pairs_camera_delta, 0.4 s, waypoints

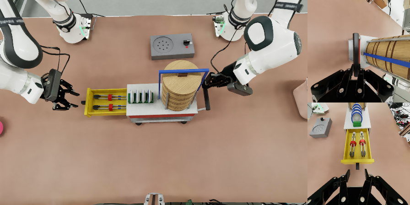R -366 -10 799, 52 28 81, 3 94 -35, 56. L 243 -78 786, -56 30 77, -83 -17 -53, 20. Camera 933, -2 -35 -94

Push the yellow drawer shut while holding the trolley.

R: position x=+7 y=+5 z=+13 rotation rx=+0.1 ry=-0.1 rz=+0.1 grip=+1 | L: position x=+0 y=+0 z=+0 rotation rx=-0.2 ry=+0.1 rz=-0.3 grip=-20
